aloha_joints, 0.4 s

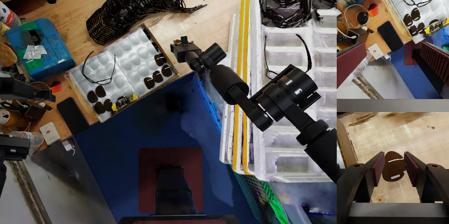R joints -11 103 80 27 5 10 34, 667 -42 52, 58 12 -81, 14 -99 -5, 35. L joints 50 73 -97 -114 -49 143 -49, 372 453 308, 0 -3 -100, -3 -100 3, 86. Camera 225 29 1141, 11 -1 -99, -2 -100 1
[0.878, 1.267, -1.685, -1.989, -0.853, 2.487, -0.857, 1.00, -0.189, 1.792, 1.404, 0.479, 0.079, 0.172, 0.595, 0.41]

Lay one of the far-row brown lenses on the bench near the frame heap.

[0.878, 1.267, -1.685, -1.989, -0.853, 2.487, -0.857, 1.00, -0.246, 1.784, 1.333, 0.397, 0.093, 0.209, 0.657, 0.39]
